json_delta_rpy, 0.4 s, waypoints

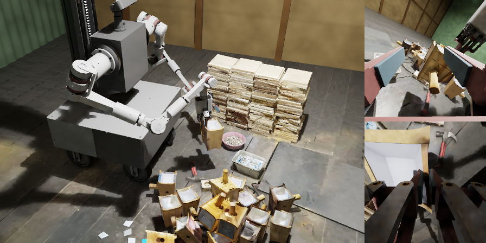R 448 46 305, 4 8 -100, -83 -56 -8, 9. L 453 228 305, 65 -76 -3, -65 -57 50, 61. Camera 873 -1470 1412, -28 77 -56, 94 34 0

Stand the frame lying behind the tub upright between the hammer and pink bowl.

{"right": {"position": {"x": 19.0, "y": 28.1, "z": -63.9}, "rotation": {"roll": 0.3, "pitch": 0.6, "yaw": 17.1}, "grip": 0.00}, "left": {"position": {"x": -1.5, "y": -2.5, "z": 0.6}, "rotation": {"roll": -0.1, "pitch": 0.1, "yaw": -0.1}, "grip": 0.80}}
